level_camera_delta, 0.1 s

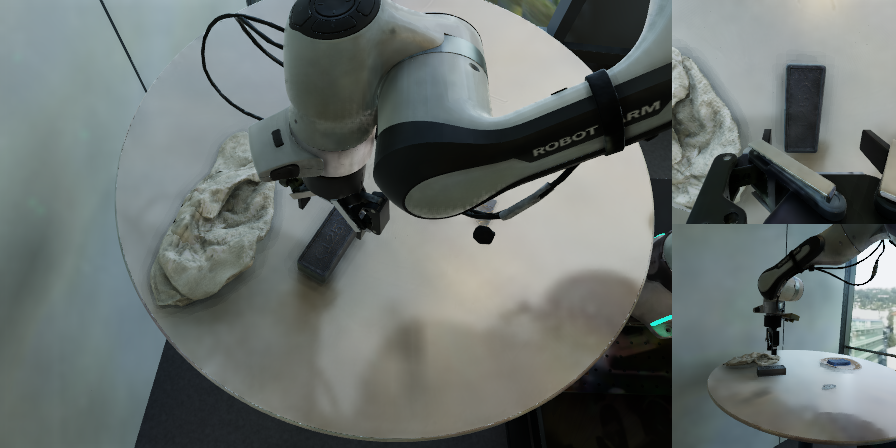R -3 597 308, -1 100 -1, 86 0 -51, 88. Camera 697, 0 89 45, 100 0 0

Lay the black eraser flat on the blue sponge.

R498504501502501499500
